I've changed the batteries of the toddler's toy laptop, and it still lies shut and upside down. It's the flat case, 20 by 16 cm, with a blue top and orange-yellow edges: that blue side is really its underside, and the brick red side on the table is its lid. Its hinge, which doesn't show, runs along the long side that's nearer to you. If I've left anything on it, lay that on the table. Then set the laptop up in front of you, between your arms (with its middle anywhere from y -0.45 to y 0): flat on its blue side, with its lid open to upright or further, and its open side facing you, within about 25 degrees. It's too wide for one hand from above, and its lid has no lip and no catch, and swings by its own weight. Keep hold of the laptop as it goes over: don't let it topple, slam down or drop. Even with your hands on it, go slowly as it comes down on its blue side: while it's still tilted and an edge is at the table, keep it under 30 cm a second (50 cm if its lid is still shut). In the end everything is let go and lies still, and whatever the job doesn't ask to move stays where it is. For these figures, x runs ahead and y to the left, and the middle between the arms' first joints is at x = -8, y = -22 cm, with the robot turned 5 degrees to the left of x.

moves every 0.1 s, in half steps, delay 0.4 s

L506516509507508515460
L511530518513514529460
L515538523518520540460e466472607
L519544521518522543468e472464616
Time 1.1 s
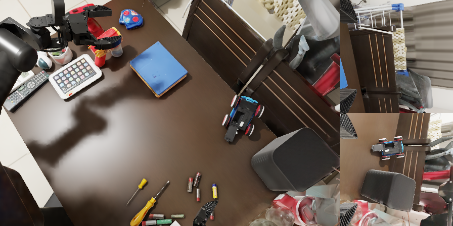C571 R542675248551556565579499439106e442667179 L461677393590526535537498407105e357670302

L518548523519522546485
L517548520517522545493
L517546520518524543500
L516548519520524544500
L516550519519522546500
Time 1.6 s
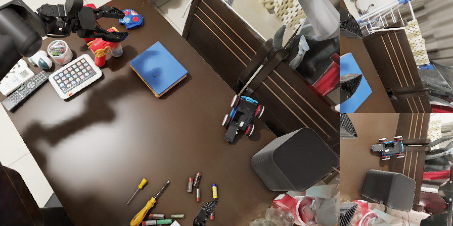C571 R542675248551556565579499439106e442667179 L463686398583549528521519404060e352665321

L514550518519522546500
L514550518519522546500
L513550517519522546500
L514550518518524543500
L511550518518524543500
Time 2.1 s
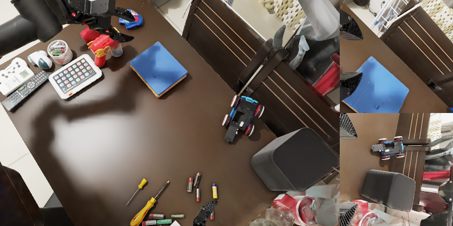C571 R542675248551556565579499439106e442667179 L466699403563574524491537408056e356653345

L510550517519522546500
L514550515519522546500
L515550513520522544500
L508550516520522544500
L508546513518520540500
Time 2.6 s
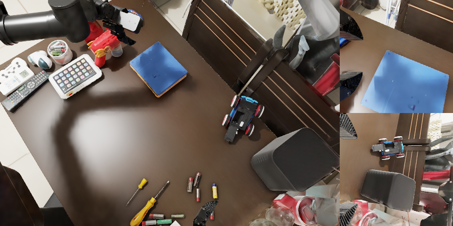C571 R542675248551556565579499439106e442667179 L467712409534590528458541419056e371645357

L506540512516518536500
L504522505507510520500
L502506501502504507500
hold
hold
